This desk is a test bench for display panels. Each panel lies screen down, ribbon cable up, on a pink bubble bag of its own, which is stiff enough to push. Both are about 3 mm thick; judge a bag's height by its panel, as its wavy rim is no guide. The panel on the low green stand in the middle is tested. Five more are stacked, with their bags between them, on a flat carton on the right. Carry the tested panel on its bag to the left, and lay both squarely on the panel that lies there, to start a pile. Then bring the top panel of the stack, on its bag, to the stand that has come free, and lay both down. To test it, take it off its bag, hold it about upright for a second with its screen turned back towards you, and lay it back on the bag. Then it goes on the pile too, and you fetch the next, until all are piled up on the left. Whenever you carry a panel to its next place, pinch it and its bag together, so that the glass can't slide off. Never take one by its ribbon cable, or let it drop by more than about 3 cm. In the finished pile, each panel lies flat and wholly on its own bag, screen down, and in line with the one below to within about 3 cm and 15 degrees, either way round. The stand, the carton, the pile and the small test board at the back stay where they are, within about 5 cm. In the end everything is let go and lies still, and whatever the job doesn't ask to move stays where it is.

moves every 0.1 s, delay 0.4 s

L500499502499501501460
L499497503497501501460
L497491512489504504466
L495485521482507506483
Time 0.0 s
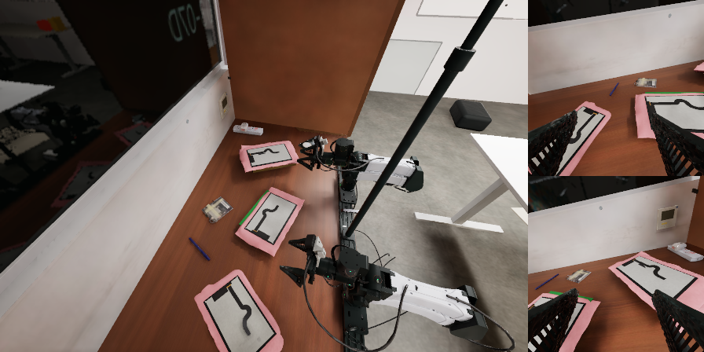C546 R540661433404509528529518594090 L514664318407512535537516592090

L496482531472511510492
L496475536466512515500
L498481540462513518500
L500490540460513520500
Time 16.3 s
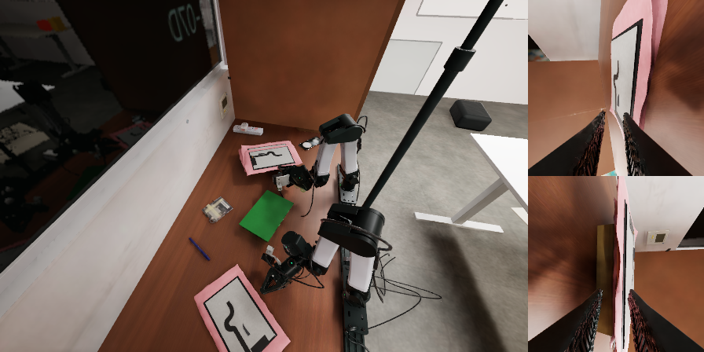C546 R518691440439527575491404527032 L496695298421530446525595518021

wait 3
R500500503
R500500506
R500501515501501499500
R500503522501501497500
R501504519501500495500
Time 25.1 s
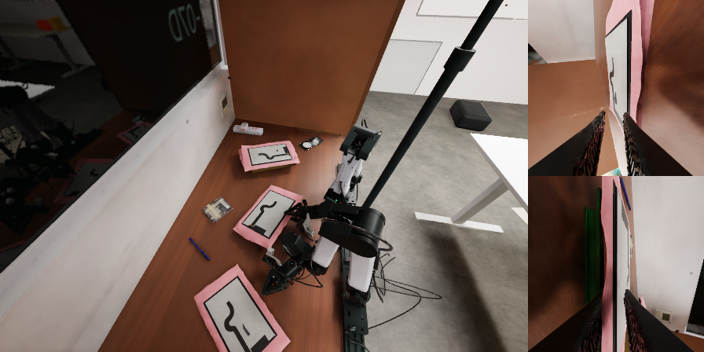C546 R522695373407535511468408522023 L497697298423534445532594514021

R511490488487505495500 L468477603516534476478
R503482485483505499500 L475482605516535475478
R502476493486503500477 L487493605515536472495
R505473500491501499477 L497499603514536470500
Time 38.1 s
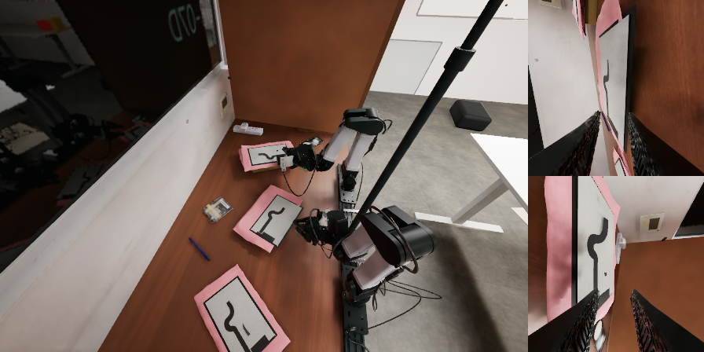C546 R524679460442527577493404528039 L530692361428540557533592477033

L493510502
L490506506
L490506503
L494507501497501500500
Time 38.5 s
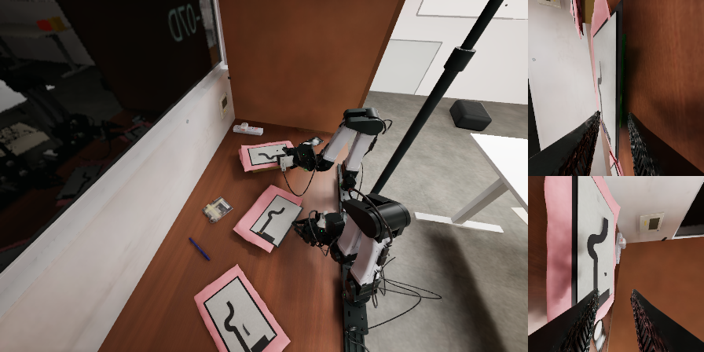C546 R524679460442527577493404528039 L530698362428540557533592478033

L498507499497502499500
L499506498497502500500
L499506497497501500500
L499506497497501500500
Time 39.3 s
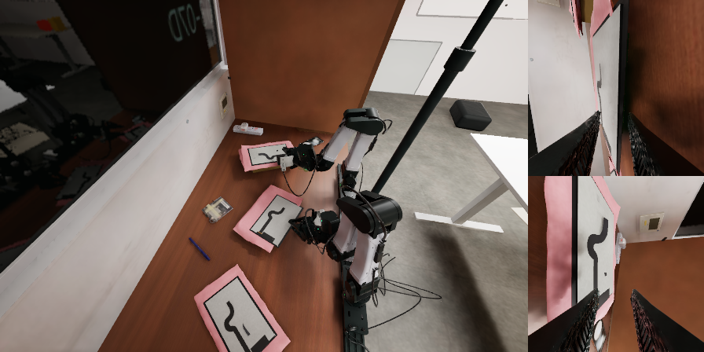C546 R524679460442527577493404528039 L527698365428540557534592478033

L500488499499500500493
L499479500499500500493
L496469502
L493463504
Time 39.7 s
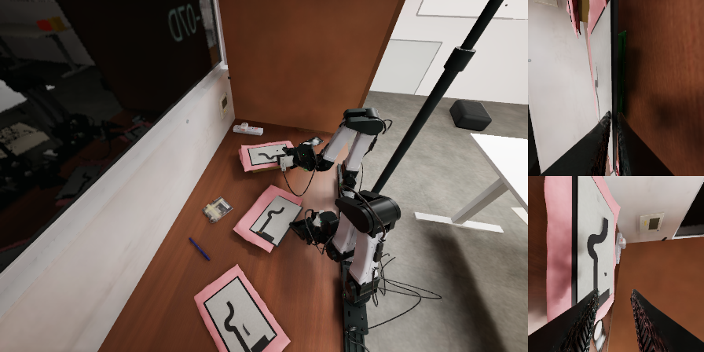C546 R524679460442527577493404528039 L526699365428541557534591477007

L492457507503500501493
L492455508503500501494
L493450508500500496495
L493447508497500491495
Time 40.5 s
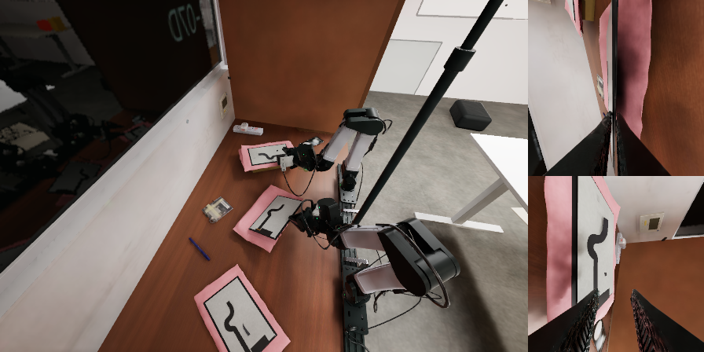C546 R524679460442527577493404528039 L524684364432552551540585467004

L487466519495499480497
L485466521495499480497
L484469522495499480497
L484472522494499480497
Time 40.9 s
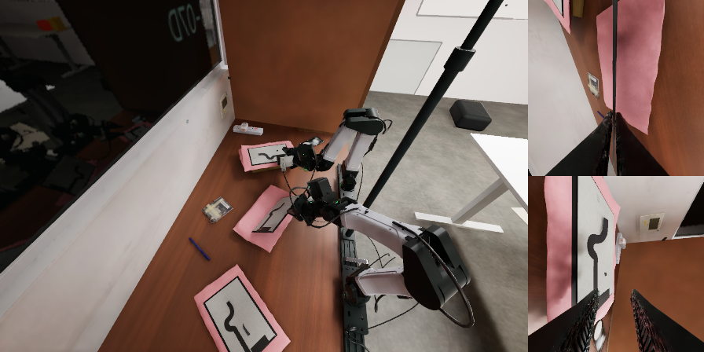C546 R524679460442527577493404528039 L522673365444573540557569455003

L483476522494499481497
L482478522494499481497
L482482521494500482497
L483486520494500482497
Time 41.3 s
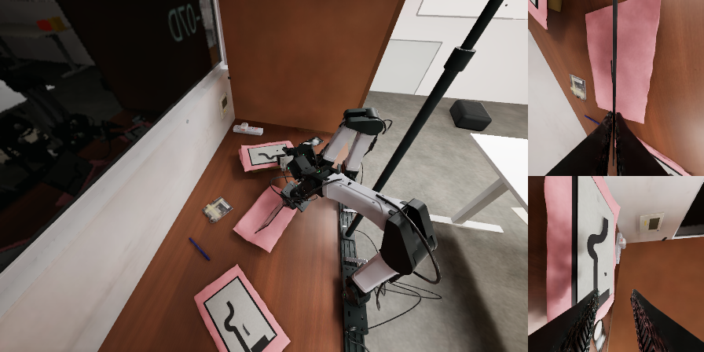C546 R524679460442527577493404528039 L517666368465590526573543447003

L488490517496501487497
L492493514499501492497
L498493508501501496497
L500492505502501498497
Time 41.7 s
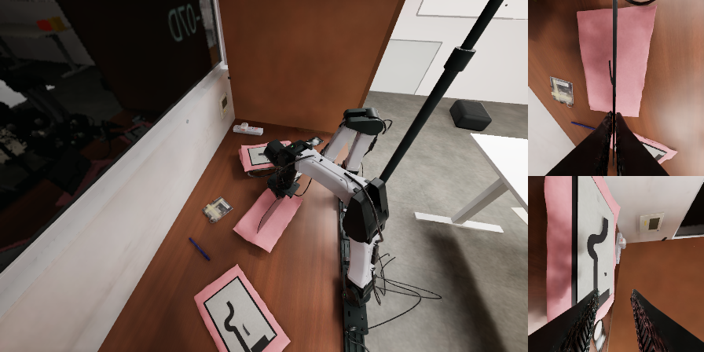C546 R524679460442527577493404528039 L511661373488599511582516445003

L501493502
L502495501
L502497500
L502497500
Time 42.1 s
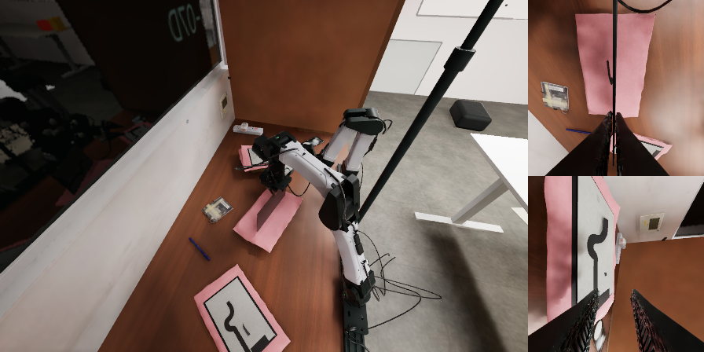C546 R524679460442527577493404528039 L508660377497600507583506444003

L501497500
L501497500
hold
hold
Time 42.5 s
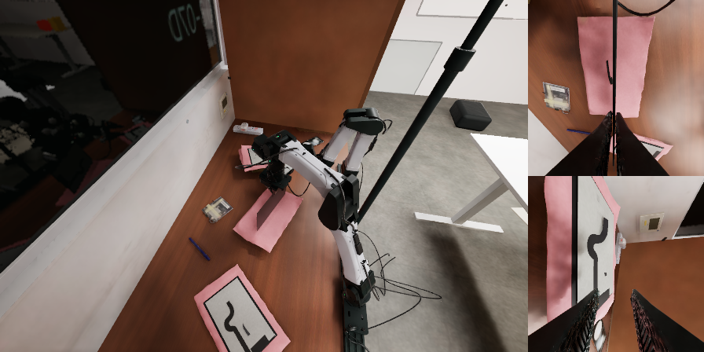C546 R524679460442527577493404528039 L508659377498600508583506444003

hold
hold
L500500499501500502497
L501500499502500503497
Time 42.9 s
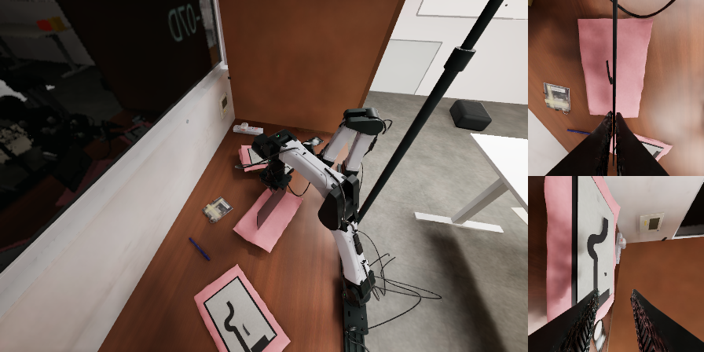C546 R524679460442527577493404528039 L509659377498600508583506444003

L506502495505500508497
L510498490509499514497
L514491485513499520497
L516489483514498523497
L518496484513498524497
L517505484511497523497
L514512483511496523497
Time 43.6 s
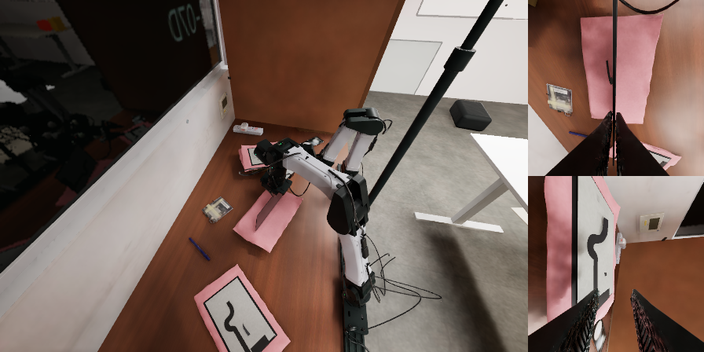C546 R524679460442527577493404528039 L508664377490598516582517445003

L511514483511495523497
L509515484511494523497
L507516485512494524497
L504519486512494524497
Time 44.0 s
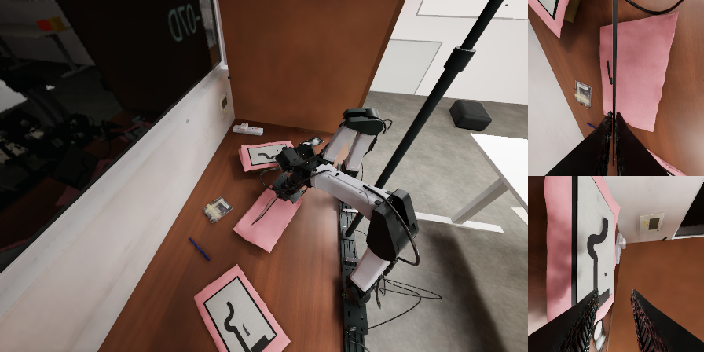C546 R524679460442527577493404528039 L513664375467588535573547450003

L503521485511494523497
L502523485509494522497
L501524486508494521497
L500523487504495516497
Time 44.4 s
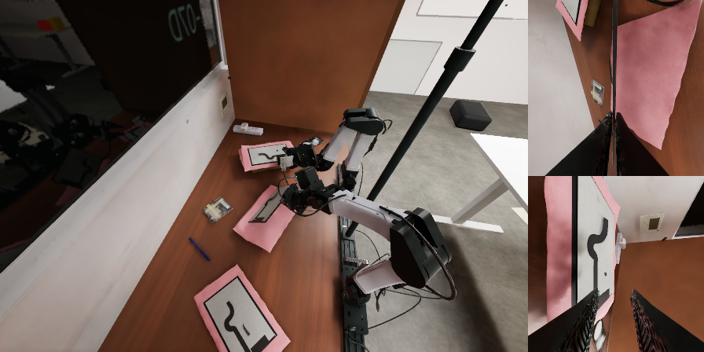C546 R524679460442527577493404528039 L516670374446569548558572462003

L500527486498495510497
L501524487496496505497
L501515491498496503497
L501507493499497503497
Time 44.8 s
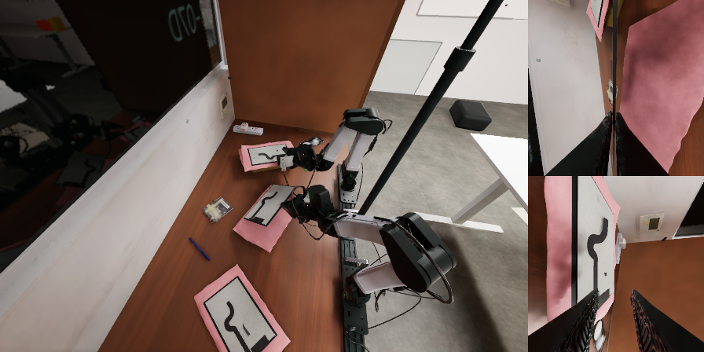C546 R524679460442527577493404528039 L516675374431545557540589478003

L501504493500497502497
L502503493500497502497
L502502493500497502497
L502502493500497502497
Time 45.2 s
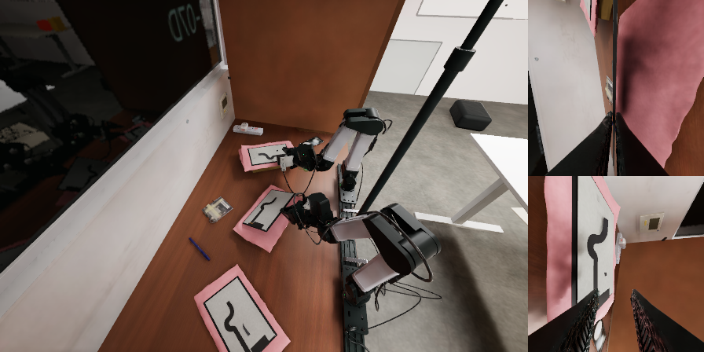C546 R524679460442527577493404528039 L516682372429543555536590477003

L502502494501497502497
L502502494501498502497
L501503494
L500504496500498501517
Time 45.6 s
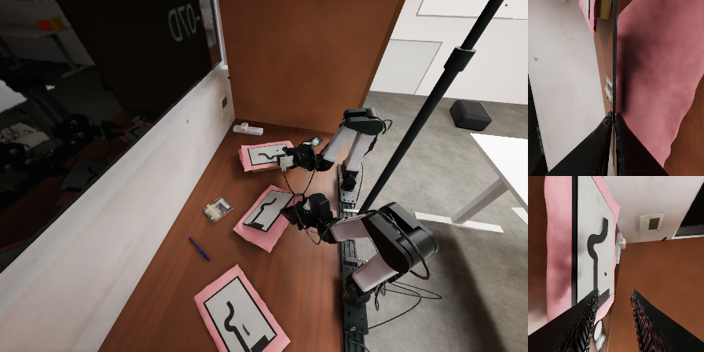C546 R524679460442527577493404528039 L516683372428543555536590476003

L500504499500499501517
L501509499499500500512
L503516497
L506523495
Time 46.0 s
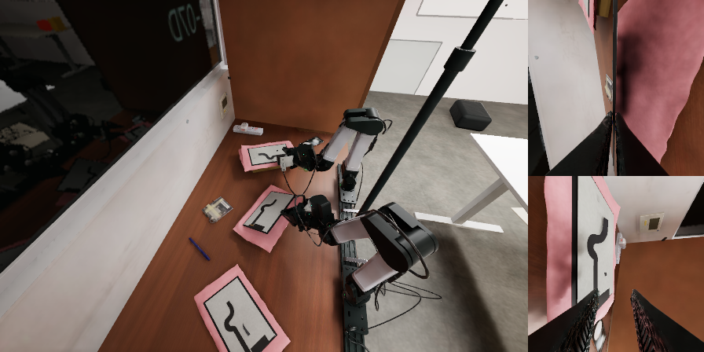C546 R524679460442527577493404528039 L516684370427541554535591477005

L508529494
L508532494497500498500
L508531494497500498500
L506522495
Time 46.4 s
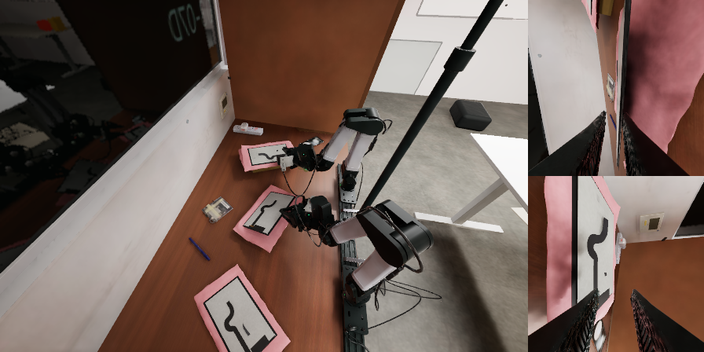C546 R524679460442527577493404528039 L516685371426539554533592480019

L505515495
L508508493
L512504491
L514502490500501498500
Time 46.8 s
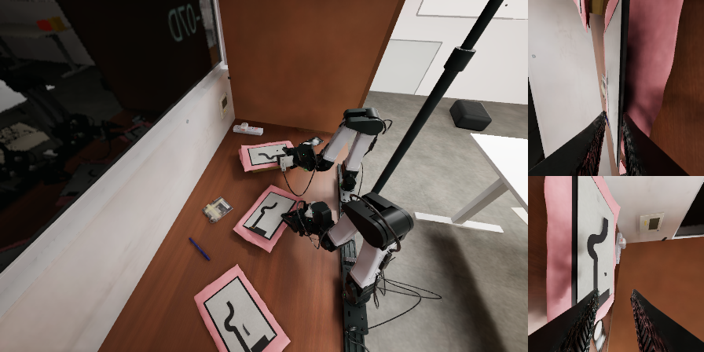C546 R524679460442527577493404528039 L518693369426539554533592478019

L514497491
L515494492503502500500
L517495492503504501500
L513497493502503501500
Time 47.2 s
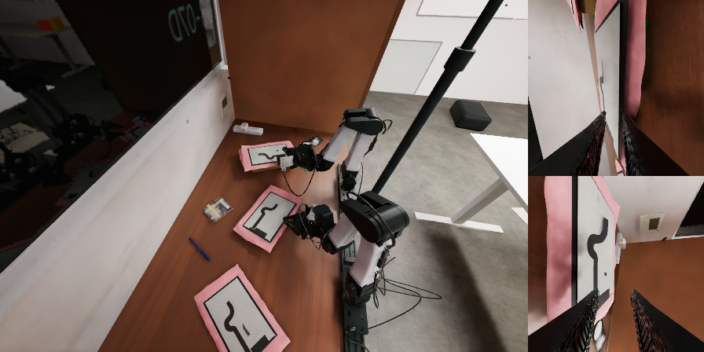C546 R524679460442527577493404528039 L521695367426541553533591476019

L509498495
L505498498
L503498499
L502499499
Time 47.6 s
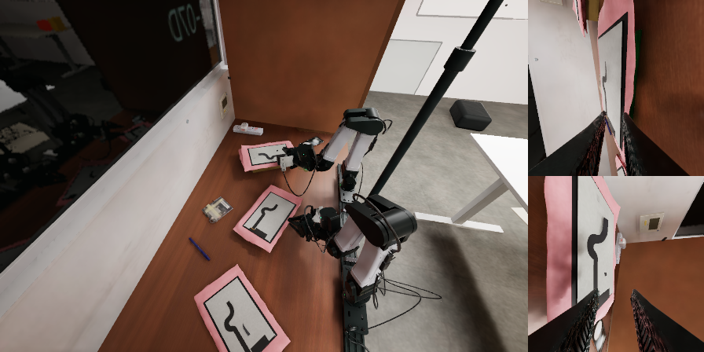C546 R524679460442527577493404528039 L525694365427539556531592477019

L502499499
L502499499
L502500499
L502502499
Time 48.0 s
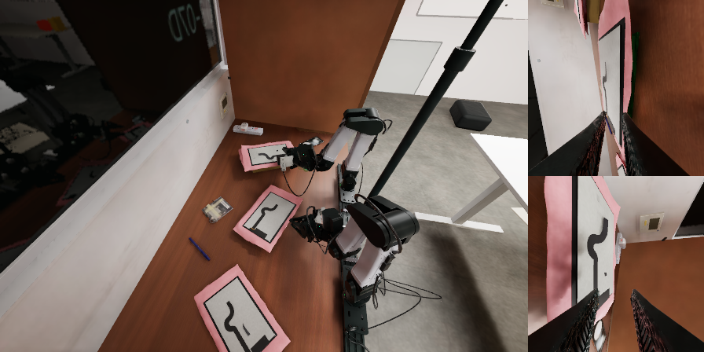C546 R524679460442527577493404528039 L526693365427538557531593477019

L502502500
L501501500
hold
hold
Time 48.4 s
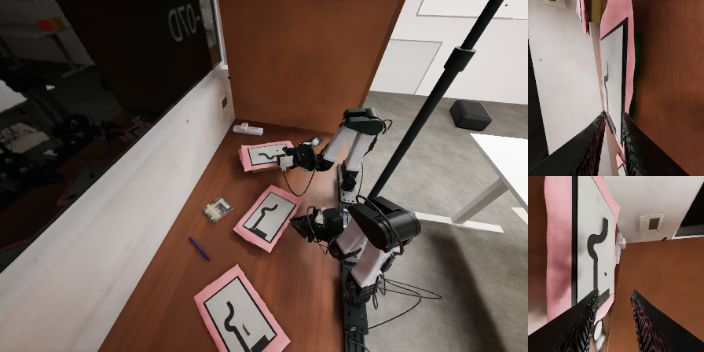C546 R524679460442527577493404528039 L527693364427537557530593478019

hold
hold
L500504500500501500518
L500508499500501500518
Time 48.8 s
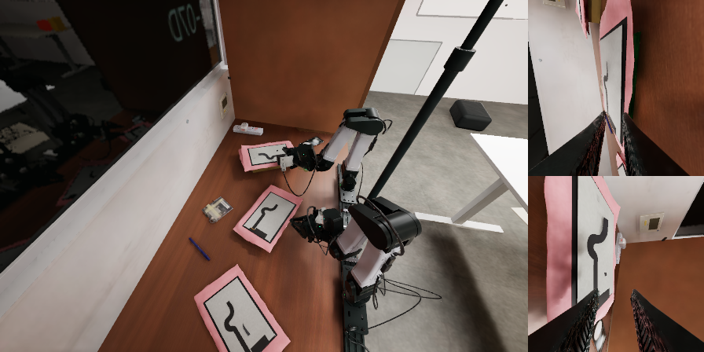C546 R524679460442527577493404528039 L527693364427537557530593478019

L498518498500501500508
L498530495
L496530496495501499500
L494523496494501499500
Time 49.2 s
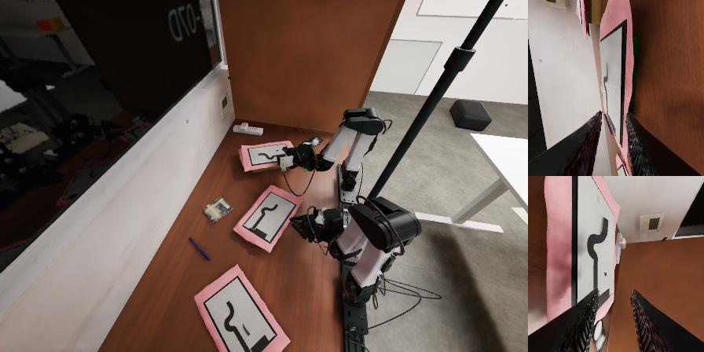C546 R524679460442527577493404528039 L527692365427537558530593479033

L488510504
L484505510
L480503516
L480504517
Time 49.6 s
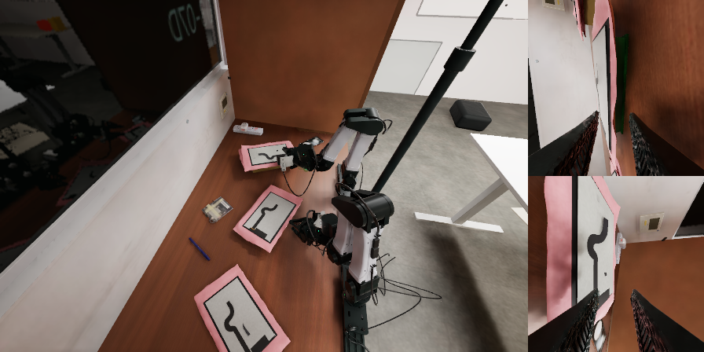C546 R524679460442527577493404528039 L527699364428537559531593479037

L485505513
L490504509
L494504505
L495504504
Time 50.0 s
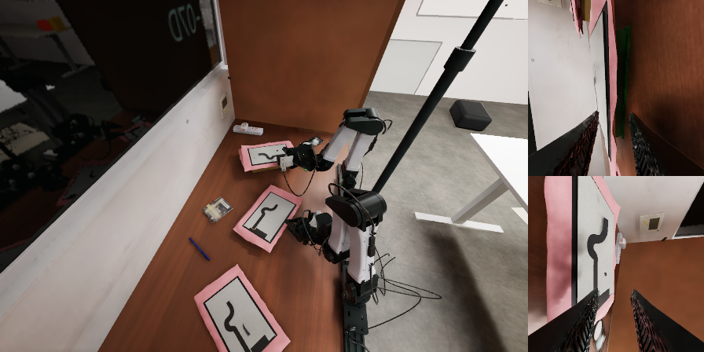C546 R524679460442527577493404528039 L522700366428537559531593479037

L495503504
L494503503
L495502503499499501463
L496502502499500501463
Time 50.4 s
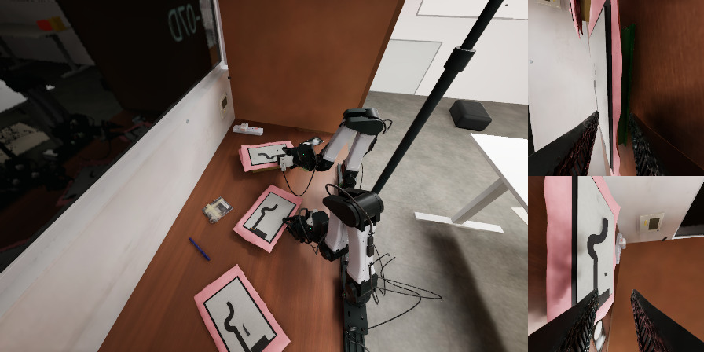C546 R524679460442527577493404528039 L520700368429538559531593479037

L498499501499500500486
L498497500499500500487
L498485501499500500488
L498474501
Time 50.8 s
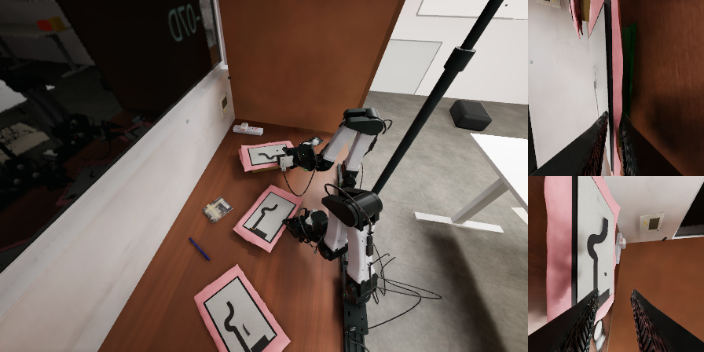C546 R524679460442527577493404528039 L520701369429537559531593479014

L495461503
L494455504
L493454505503500502489
L493457506503500503491
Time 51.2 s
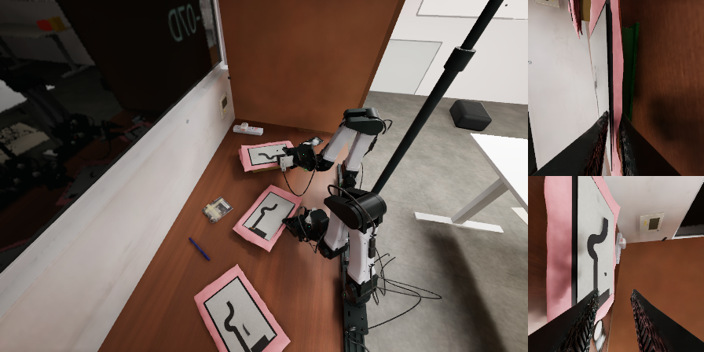C546 R524679460442527577493404528039 L519699369429539558532592477013

L495461505503501503492
L496460506504501503493
L496463506506500504493
L495465507507500505494
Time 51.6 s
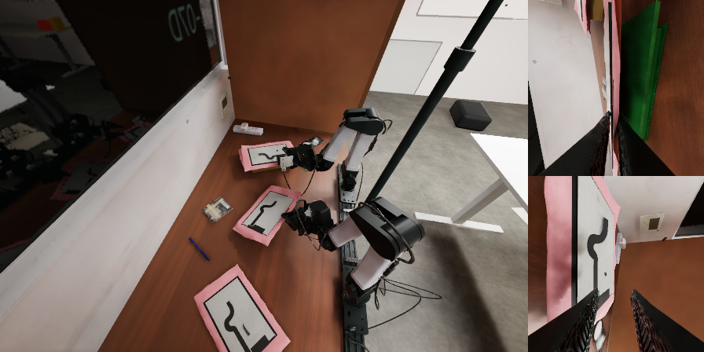C546 R524679460442527577493404528039 L518689370429541557533591475008

L495471507507500504494
L495473507507499504494
L495473507508499504494
L495473507508499504494
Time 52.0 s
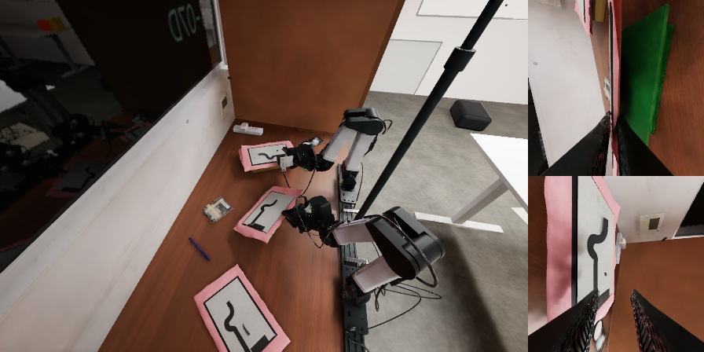C546 R524679460442527577493404528039 L518684369430544556534590472006

L495474507508499504494
L495474507508499504494
L496478506507499504494
L497486504504499503494
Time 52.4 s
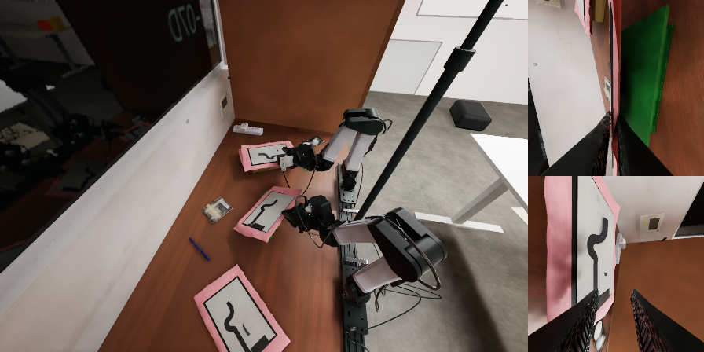C546 R524679460442527577493404528039 L518683369431545556534589471006

L498493502
L499497500
hold
hold
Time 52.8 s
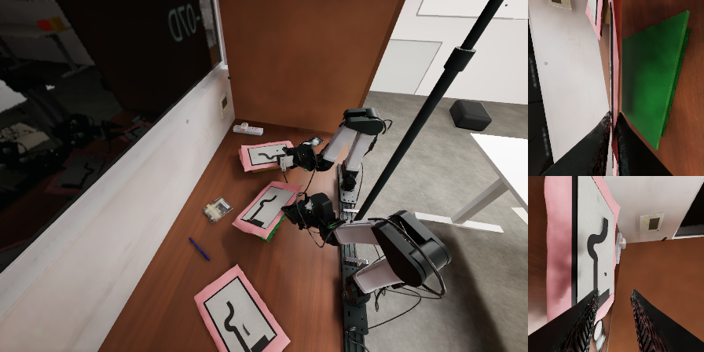C546 R524679460442527577493404528039 L517678371429540559532592476006

hold
hold
hold
hold
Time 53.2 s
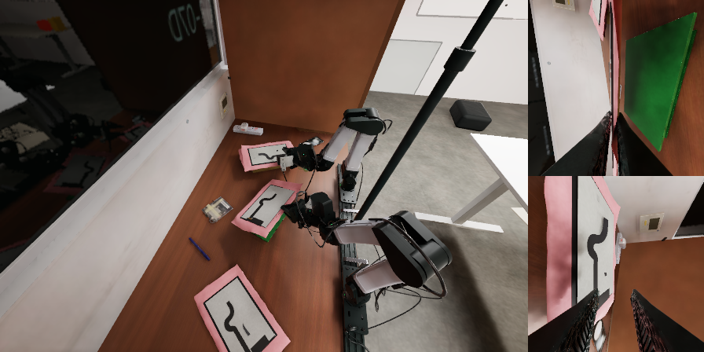C546 R524679460442527577493404528039 L516677371429539559531592477006

hold
hold
L497500498500499500494
L494499495500497500494
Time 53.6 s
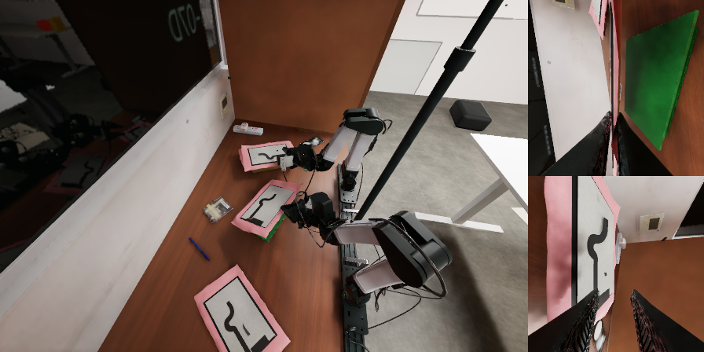C546 R524679460442527577493404528039 L516677371429539558531592477006

L479497480500488500494
L465495465500480501494
L451494442501469501494
L446495428501462502494
R498500497 L449497416501458502494
R496499494 L455499410500457501494
R489502482 L466501405500456501494
R482504470 L474501404501456502494
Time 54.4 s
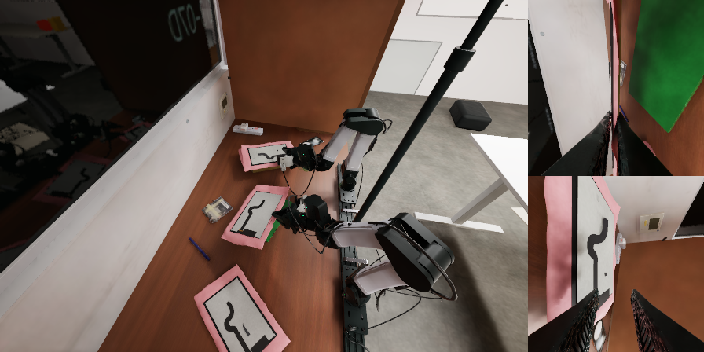C546 R524679460442527577493404528039 L504674359417537541533593485006

R483511467500503501500 L486504405502456503494
R489519471500505500500 L494508404501457502494
R498515484501507501500 L503521419500463501494
R502509495501507501500 L508533433500469499494
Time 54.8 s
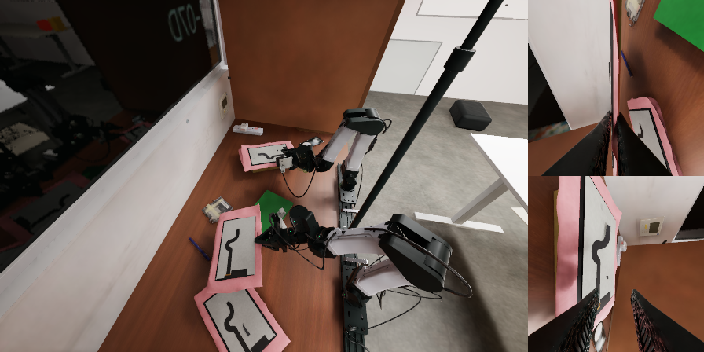C546 R521679456440527575491404528039 L489673330406534499534594500006

R504502502501506502500 L512549458499480496494
R502500502501504502500 L515559473498488494494
R501501501500503501500 L516558485497494492494
R501502500 L516553488497496491494
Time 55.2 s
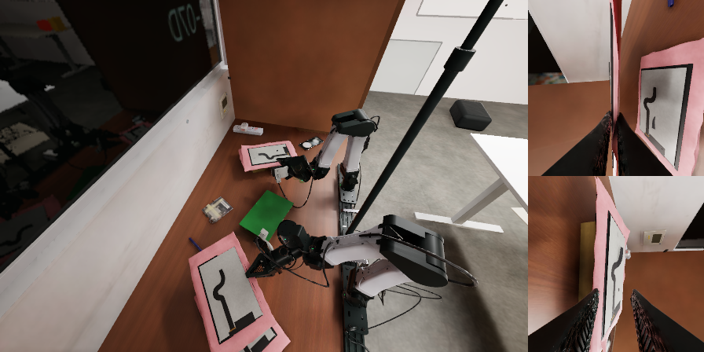C546 R516684446440528575490404528039 L484672302413528461524596516006

R501502500 L516539489497497492494
R501503500 L515529490497497493495
R502503500 L515522490497497493495
R501501500 L514519490497497493495
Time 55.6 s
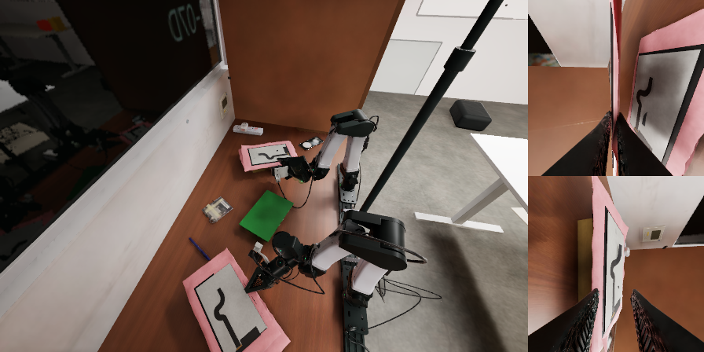C546 R517683446441527576492404528039 L484683296417527451519596520006

L514519491497498493495
L514519491498498493495
L514519491498498493495
L512515492498498494495
